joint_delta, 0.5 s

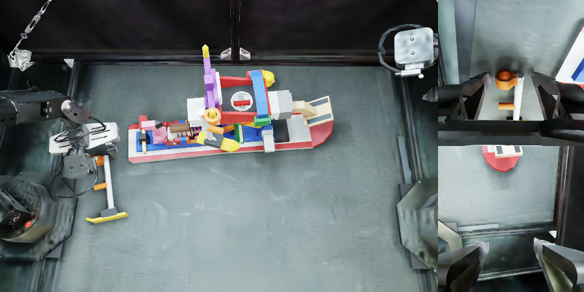R joints -58 -28 17 0 89 -57, 207 -333 286, 19 9 -98, 98 -1 19, 48. L joints 55 -6 55 -14 51 140, 142 326 15, -23 -7 -97, 25 -97 1, 59. Camera -127 -7 849, 35 5 -94, 3 -100 -4

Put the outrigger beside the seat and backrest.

L498503501498502509459
